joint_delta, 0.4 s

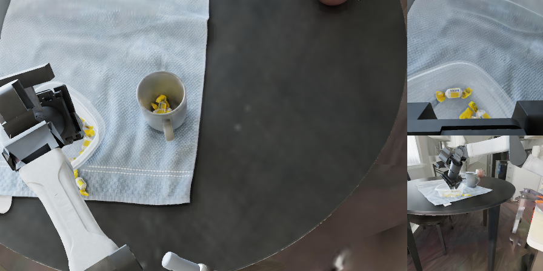R joints 18 158 149 -45 23 9, 607 128 26, 64 -21 -74, -6 -97 23, 34. Camera 162 -10 1003, 35 -9 -93, -26 -97 0

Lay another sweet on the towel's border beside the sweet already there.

R500500493503500499501
